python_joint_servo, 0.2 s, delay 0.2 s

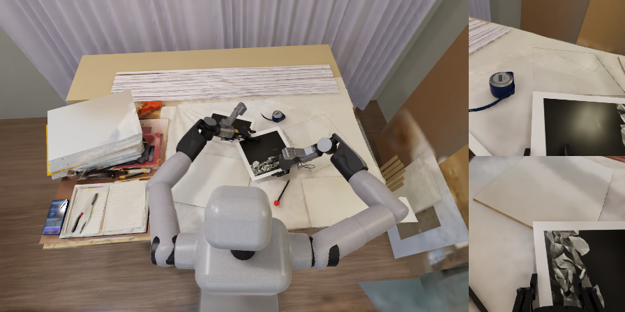R joints 78 64 -90 -88 45 -8 68, 403 -146 57, -7 77 -63, 96 22 16, 47. L joints -66 19 66 -57 -50 29 -44, 590 -72 54, 21 -84 -50, -93 -34 17, 48. Camera -149 19 1083, 52 1 -86, 1 -100 -1
right.servo_j([1.366, 1.124, -1.572, -1.545, 0.784, -0.141, 1.185])
right.gripper.move(0.047)
left.servo_j([-1.144, 0.332, 1.152, -0.988, -0.876, 0.500, -0.764])
left.gripper.move(0.048)

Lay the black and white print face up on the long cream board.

right.servo_j([1.401, 1.132, -1.601, -1.548, 0.791, -0.146, 1.172])
left.servo_j([-1.146, 0.329, 1.149, -0.998, -0.883, 0.502, -0.772])
left.gripper.move(0.047)
